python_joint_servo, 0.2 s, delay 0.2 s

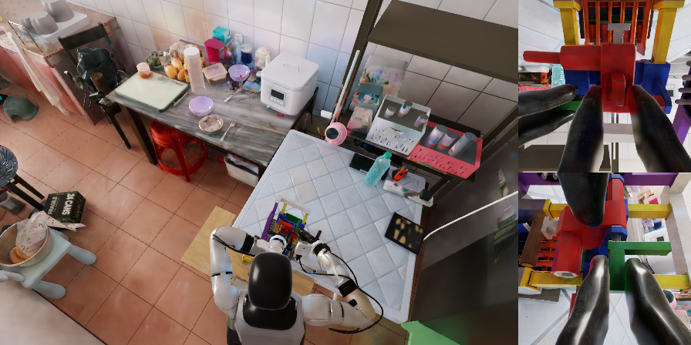R joints -12 -60 12 -32 -4 7 18, 303 -114 170, 76 57 -30, 49 -22 84, 12. L joints -110 37 -101 -27 52 9 -68, 295 -57 162, 73 -30 -62, 39 92 2, 19. Camera -139 36 1199, 57 3 -82, 8 -100 2
right.servo_j([-0.205, -1.055, 0.210, -0.556, -0.062, 0.127, 0.317])
right.gripper.move(0.012)
left.servo_j([-1.922, 0.637, -1.764, -0.463, 0.905, 0.162, -1.180])
left.gripper.move(0.019)

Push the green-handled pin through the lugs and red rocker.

right.servo_j([-0.235, -1.039, 0.237, -0.575, -0.083, 0.149, 0.315])
right.gripper.move(0.000)
left.gripper.move(0.018)
